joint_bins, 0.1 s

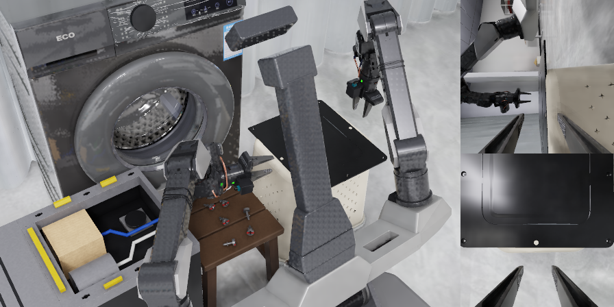R joints -33 113 -67 22 15 -120, 308 -510 423, 6 1 -100, 100 -2 6, 33. L joints -41 161 -98 -51 -58 126, 309 -162 380, -19 -98 -5, 6 4 -100, 41. Camera -581 575 1467, 61 -42 -67, -56 -83 0

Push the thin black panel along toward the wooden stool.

128 128 128 128 128 128 91 128 129 128 127 128 128 116
